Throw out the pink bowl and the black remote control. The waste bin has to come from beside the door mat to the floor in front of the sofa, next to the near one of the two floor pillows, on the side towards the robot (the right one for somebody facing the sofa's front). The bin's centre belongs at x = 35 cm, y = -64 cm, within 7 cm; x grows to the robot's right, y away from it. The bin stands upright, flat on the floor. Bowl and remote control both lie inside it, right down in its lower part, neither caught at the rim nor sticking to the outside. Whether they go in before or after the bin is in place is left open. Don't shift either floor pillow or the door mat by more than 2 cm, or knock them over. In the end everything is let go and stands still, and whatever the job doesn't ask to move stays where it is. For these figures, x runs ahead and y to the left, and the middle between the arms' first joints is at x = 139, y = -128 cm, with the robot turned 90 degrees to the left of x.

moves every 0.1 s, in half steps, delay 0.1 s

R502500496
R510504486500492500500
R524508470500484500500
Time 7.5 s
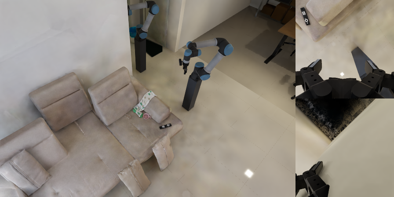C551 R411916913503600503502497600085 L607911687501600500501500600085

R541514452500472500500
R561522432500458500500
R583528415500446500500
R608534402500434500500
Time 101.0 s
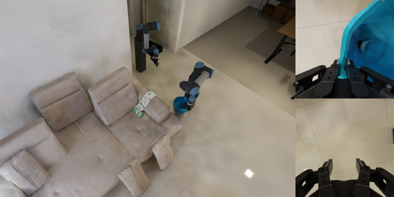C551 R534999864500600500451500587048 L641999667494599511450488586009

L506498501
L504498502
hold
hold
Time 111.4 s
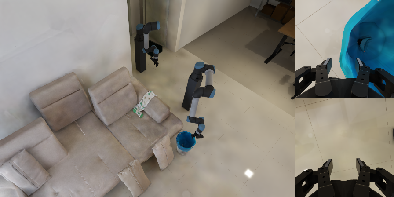C551 R534999864500600500451500587048 L652999558488599500401488490048

L503462491
L502472492
L502480492
L502484492
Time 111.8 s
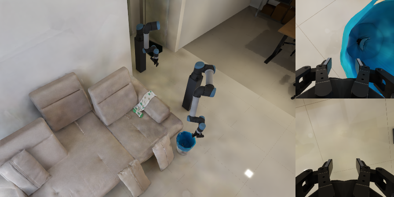C551 R534999864500600500451500587048 L652999558488599500401488490048

L501486490
L499488491
L500492493
L500494496
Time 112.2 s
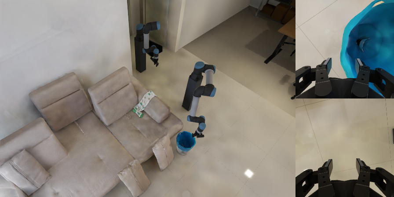C551 R534999864500600500451500587048 L652999557488599499401488490048

hold
hold
hold
hold
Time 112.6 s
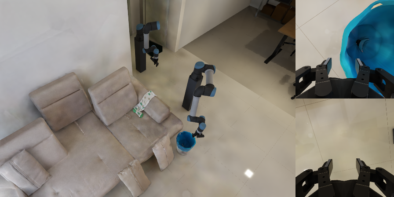C551 R534999864500600500451500587048 L652999556488599499401488490048

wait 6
L488474496501500497500
L457404489502500492500
L421312489503500486500
L390232500503500479500
L405266504501500483500
L405256519501500483500
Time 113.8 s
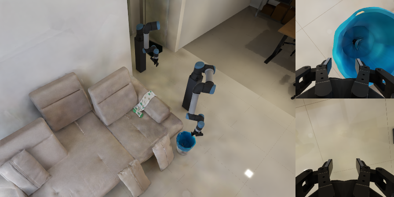C551 R534999864500600500451500587048 L645999555492600500401492490048

L424298526500500486500
L446354523501500490500
L466406517500500493500
L482448512
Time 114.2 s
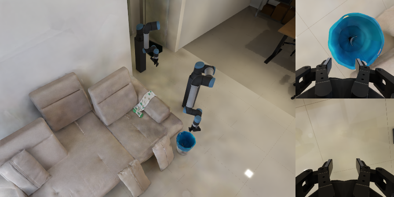C551 R534999864500600500451500587048 L635999557498600500401498490048

L490474507
L493486504
L495492503
L497496502
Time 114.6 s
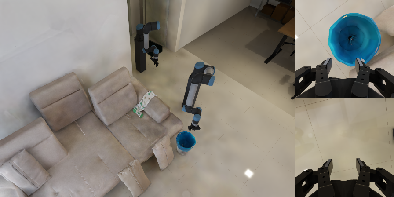C551 R534999864500600500451500587048 L634999558500600500401500490048

hold
hold
hold
hold
